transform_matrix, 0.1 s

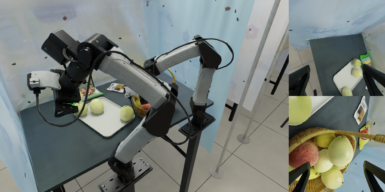R 270 -83 140, 57 -32 -75, 70 -28 65, 97. L 167 354 359, 52 40 -76, 85 -32 42, 98. Camera -384 459 719, 62 -53 -58, -65 -76 -1
right matrix: 0.422 0.703 0.573 0.270 0.904 -0.279 -0.324 -0.083 -0.068 0.655 -0.753 0.140; gripper: 0.097
left matrix: 0.079 0.850 0.520 0.167 0.860 -0.322 0.395 0.354 0.504 0.417 -0.757 0.359; gripper: 0.098

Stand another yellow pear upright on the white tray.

right matrix: 0.480 0.659 0.579 0.274 0.868 -0.264 -0.420 -0.096 -0.124 0.704 -0.699 0.142; gripper: 0.098
left matrix: 0.079 0.850 0.521 0.167 0.860 -0.322 0.395 0.354 0.504 0.417 -0.757 0.359
